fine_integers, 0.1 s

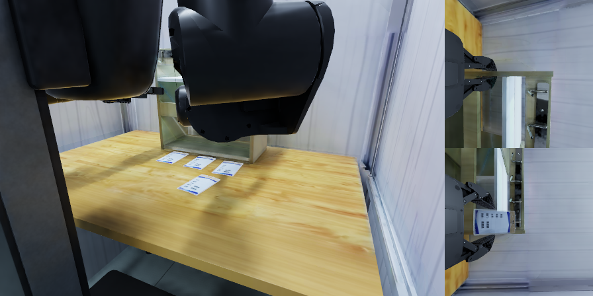R 363 -172 295, 99 3 9, 4 -100 -1, 73. L 434 179 238, 99 -1 -12, -1 -100 0, 13. Camera -373 -448 329, 87 39 -31, 41 -91 0
36256,-17222,29544,-20919,-264,-23005,7320,43411,17868,23828,23388,-178,20831,1327

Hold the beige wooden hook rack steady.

36753,-17179,29070,-21029,-293,-22925,3288,43384,17873,23831,23393,-162,20829,0
